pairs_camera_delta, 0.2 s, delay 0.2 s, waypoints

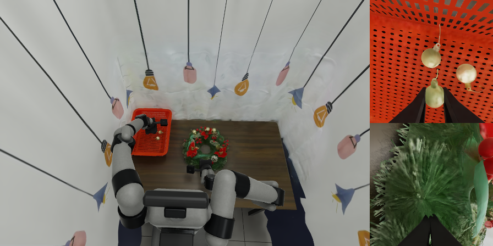R 113 239 1251, -7 -21 98, -1 -98 -21, 0. L -199 55 1350, 16 45 88, 14 87 -47, 19. Camera 1244, -1 -51 -86

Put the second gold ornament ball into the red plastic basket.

R: position x=+0 y=+15 z=+3 rotation rx=-2.3 ry=+0.1 rz=-0.3 | L: position x=+2 y=+3 z=+11 rotation rx=+1.0 ry=+0.2 rz=+0.7 grip=-12
